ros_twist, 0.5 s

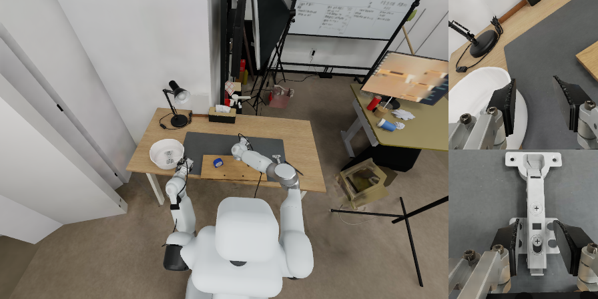R 785 -57 23, 61 -18 -77, -23 -97 5, 34. L 569 317 163, 90 4 -44, -19 -87 -46, 34. Camera -124 51 1162, 62 3 -79, 7 -100 2

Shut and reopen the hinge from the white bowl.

right_twist: {linear: {x: -0.019, y: 0.005, z: 0.061}, angular: {x: 0.00, y: 0.00, z: 0.00}}
right_gripper: {position: 0.034}
left_twist: {linear: {x: 0.041, y: 0.074, z: -0.046}, angular: {x: -0.42, y: -0.54, z: 0.14}}
left_gripper: {position: 0.034}
